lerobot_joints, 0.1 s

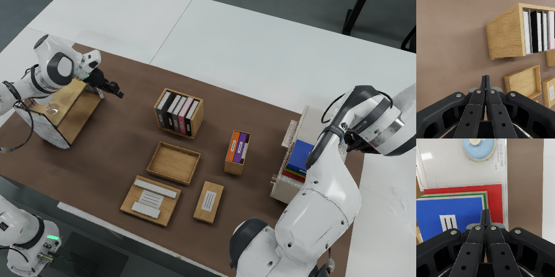R joints 3 11 -29 -80 14 92 -16, 596 -588 339, 10 14 -99, -13 -98 -15, 0. L joints -16 -2 9 -120 -38 128 23, 591 290 201, 21 -50 -84, -14 -87 48, 1. Camera 5 -341 1189, 46 19 -87, 38 -93 0
{"right_j1.pos": 2.7, "right_j2.pos": 11.4, "right_j3.pos": -28.6, "right_j4.pos": -79.6, "right_j5.pos": 14.3, "right_j6.pos": 91.7, "right_j7.pos": -15.5, "right_grip.pos": 0, "left_j1.pos": -16.0, "left_j2.pos": -2.2, "left_j3.pos": 9.2, "left_j4.pos": -120.2, "left_j5.pos": -38.4, "left_j6.pos": 127.7, "left_j7.pos": 23.3, "left_grip.pos": 1}

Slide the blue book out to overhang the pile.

{"right_j1.pos": 0.2, "right_j2.pos": 13.6, "right_j3.pos": -29.1, "right_j4.pos": -77.3, "right_j5.pos": 15.0, "right_j6.pos": 87.4, "right_j7.pos": -19.5, "right_grip.pos": 0, "left_j1.pos": -16.0, "left_j2.pos": -2.2, "left_j3.pos": 9.2, "left_j4.pos": -120.2, "left_j5.pos": -38.4, "left_j6.pos": 127.7, "left_j7.pos": 23.3, "left_grip.pos": 1}
